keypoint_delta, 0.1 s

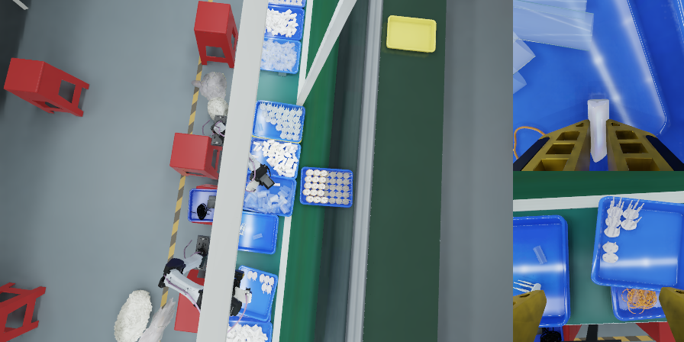R -77 1148 -437, 48 87 -6, -13 0 -99, 94. L -1 1426 95, -13 97 -19, -86 -1 52, 11. Camera 1453, 0 99 11, 100 0 0

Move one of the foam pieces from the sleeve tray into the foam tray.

R500500500500500505499500496 L497457500509501500502501505
